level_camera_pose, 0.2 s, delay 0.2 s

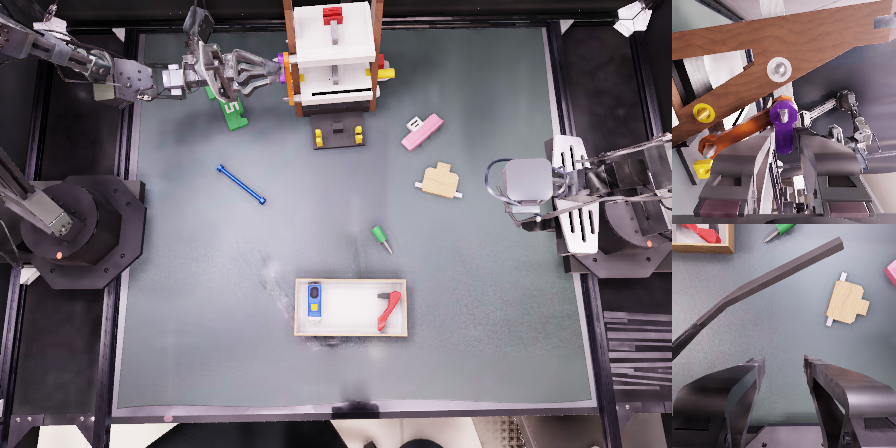R 264 616 148, -34 94 -1, -2 0 100, 29. L -97 663 398, 100 0 9, 2 -99 -14, 14. Camera 802, 0 98 21, 100 0 0
R566654287466594499498500600029 L476666349600500509502401486014

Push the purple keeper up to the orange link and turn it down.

L476667350600500509504410457000
